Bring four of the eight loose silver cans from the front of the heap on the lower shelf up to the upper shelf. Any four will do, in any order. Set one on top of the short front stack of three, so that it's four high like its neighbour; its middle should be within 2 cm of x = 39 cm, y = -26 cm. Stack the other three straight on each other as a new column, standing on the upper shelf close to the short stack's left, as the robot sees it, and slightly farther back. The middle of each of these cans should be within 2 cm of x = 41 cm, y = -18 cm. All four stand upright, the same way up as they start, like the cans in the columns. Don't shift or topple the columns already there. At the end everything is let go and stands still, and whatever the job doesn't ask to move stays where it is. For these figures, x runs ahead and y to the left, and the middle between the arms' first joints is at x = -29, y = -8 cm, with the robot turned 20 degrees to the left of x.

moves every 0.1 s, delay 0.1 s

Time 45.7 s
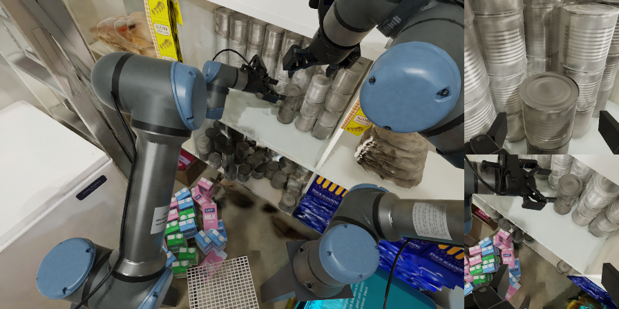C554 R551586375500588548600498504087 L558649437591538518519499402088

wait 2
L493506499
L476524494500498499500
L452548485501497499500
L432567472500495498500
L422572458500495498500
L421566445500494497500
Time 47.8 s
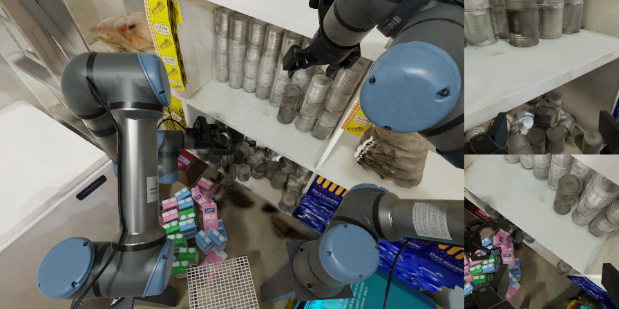C554 R551586375500588548600498504087 L510690407589533532534500406088

L495578540498491504500
L494593540498490504500
L493604537499488504500
L492612530499486503500
L492615520499485502500
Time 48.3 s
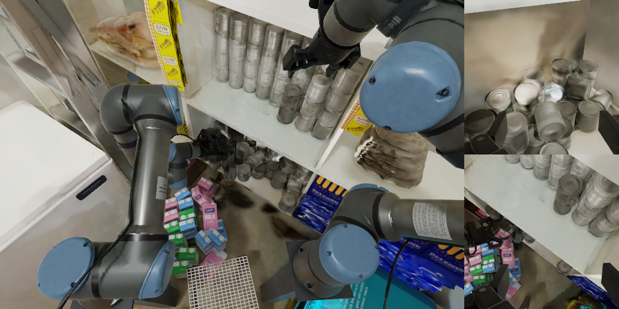C554 R551586375500588548600498504087 L507736426579539548552501415088

L491614508499485501500
L490608497499486500500
L490597487500486500500
L490584481500488499500
L492568478501489499500
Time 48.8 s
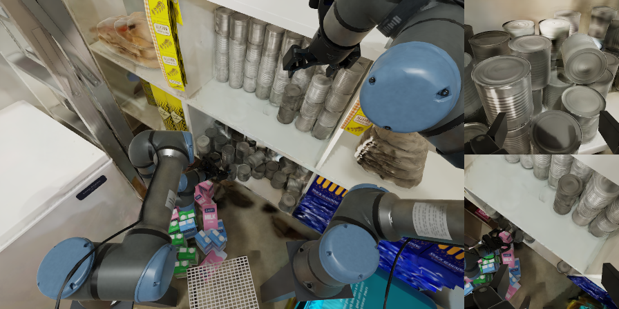C554 R551586375500588548600498504087 L502781423566539564569501428088

L493550480500492498500
L496531485500495499500
L498513493
L500504498
hold
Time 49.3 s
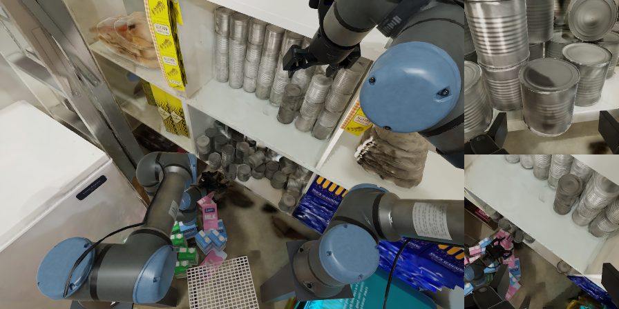C554 R551586375500588548600498504087 L500791419563538568573500432088

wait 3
L503503504
L506505508
L509506512
L510506511
L507504507
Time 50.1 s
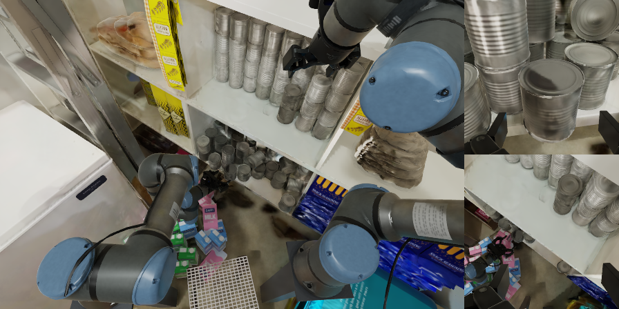C554 R551586375500588548600498504087 L503793422563538568573500432088

L506504506
L505503506
L506504507
L506504506
L506504506
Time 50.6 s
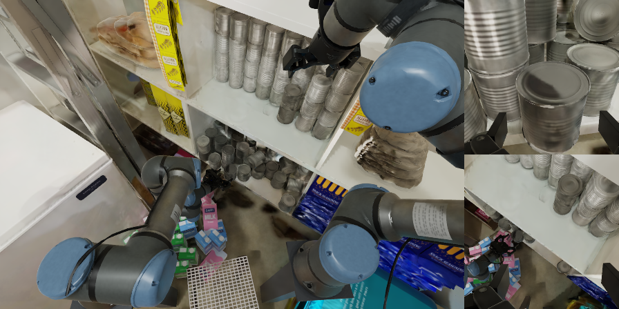C554 R551586375500588548600498504087 L506794425563538568573500432088

L506503506
L504503505
L504503504
L504503504
L504502504
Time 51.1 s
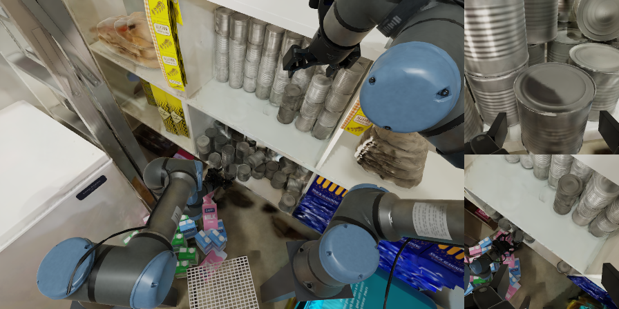C554 R551586375500588548600498504087 L508796428563538568573500432088

L503502504
L503502503
L503502502
L502502501
L502501502
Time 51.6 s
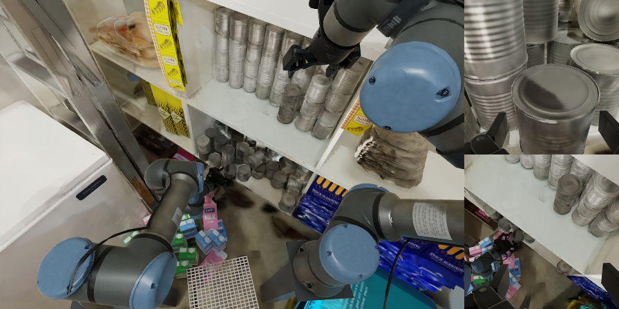C554 R551586375500588548600498504087 L509797429563538568573500432088

L502501502
L502501502
L502502502
L502502502
L502501502
